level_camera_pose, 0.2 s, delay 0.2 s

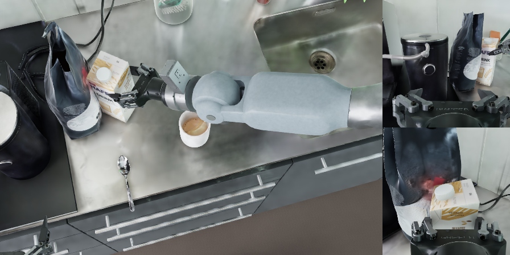R -183 855 469, -79 47 39, 44 1 90, 68. L -349 831 145, -5 28 96, 100 1 4, 102. Camera 1002, 0 93 38, 100 0 0
R454714367421547539544501590068 L413708286495528596600501504102

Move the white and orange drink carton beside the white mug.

R455708368420545540544500590050
